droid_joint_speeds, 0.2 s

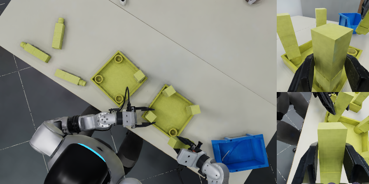R joints -87 -95 134 15 58 -64 58, 193 -212 122, 2 77 -64, 97 15 21, 31. L joints -2 14 -45 -19 -4 11 -5, 222 -89 81, 60 -80 -10, -80 -60 0, 42. Camera 228 -22 1043, 4 3 -100, 55 -83 0

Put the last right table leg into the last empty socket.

[0.45, 0.13, 0.05, 0.01, 0.97, -0.35, 0.24, 1.00, 0.00, 0.00, 0.00, 0.00, 0.00, 0.00, 0.00, 1.00]
